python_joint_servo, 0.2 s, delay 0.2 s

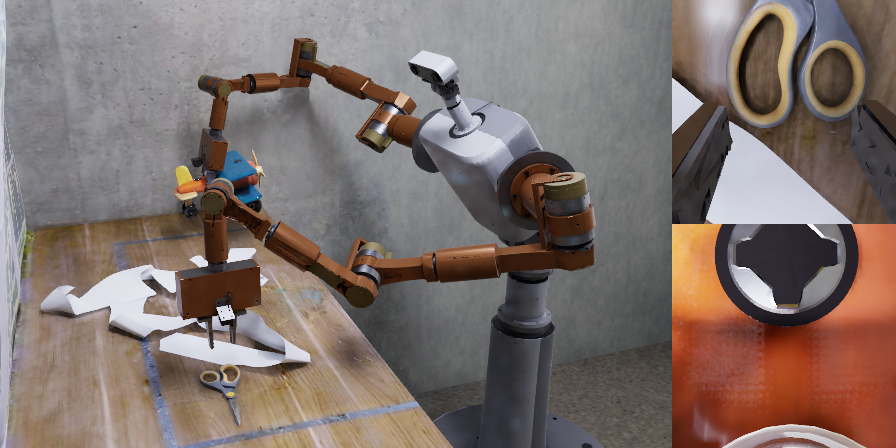R joints 82 12 -41 -90 95 82 26, 709 -616 170, 22 -1 -98, 1 -100 1, 56. L joints -23 110 -104 -50 20 125 -117, 826 167 92, 0 2 -100, 100 9 0, 35. Base. Camera 1052 1480 813, -31 -89 -34, -94 33 0
right.servo_j([1.425, 0.210, -0.713, -1.565, 1.665, 1.437, 0.456])
right.gripper.move(0.056)
left.servo_j([-0.404, 1.914, -1.819, -0.876, 0.351, 2.185, -2.041])
left.gripper.move(0.035)
base.move(0.000, 0.000, 0.000)

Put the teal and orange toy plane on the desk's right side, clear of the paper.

right.servo_j([1.311, 0.186, -0.754, -1.482, 1.660, 1.298, 0.359])
right.gripper.move(0.016)
left.servo_j([-0.332, 1.887, -1.747, -0.886, 0.260, 2.131, -2.074])
left.gripper.move(0.032)
base.move(0.000, 0.000, -0.001)
